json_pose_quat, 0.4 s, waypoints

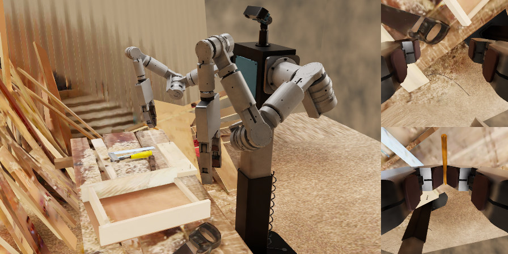R 399 -543 102, -17 12 -98, -56 -83 0, 16. L 437 441 266, -9 -2 -100, -66 -75 7, 102. Camera 948 1614 908, -32 -88 -34, -94 34 0
{"right": {"position": [0.399, -0.543, 0.102], "rotation": [0.030, -0.951, 0.291, 0.099], "gripper": 0.016}, "left": {"position": [0.437, 0.441, 0.266], "rotation": [0.026, 0.935, -0.351, -0.036], "gripper": 0.102}}

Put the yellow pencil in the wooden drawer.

{"right": {"position": [0.475, -0.416, 0.087], "rotation": [0.068, -0.919, 0.380, 0.076]}}
